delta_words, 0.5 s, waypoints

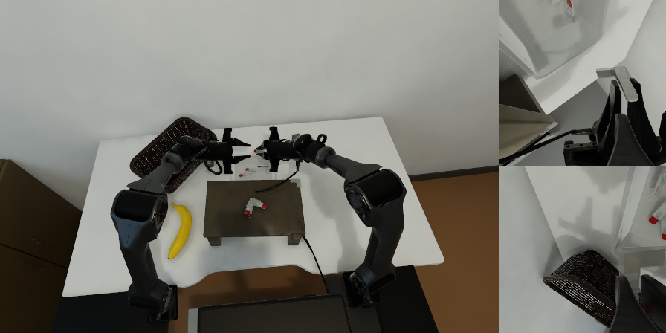R 24 790 546, -57 71 42, -1 50 -86, 14. L -25 758 525, 80 49 34, 0 -56 83, 29. Camera 924, -1 85 52, 100 2 0

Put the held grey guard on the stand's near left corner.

R up 7 away 1 tipaway 3 ccw 1 tipright 1 close 14 L right 1 down 1 away 2 tipnear 1 tipright 1 open 1
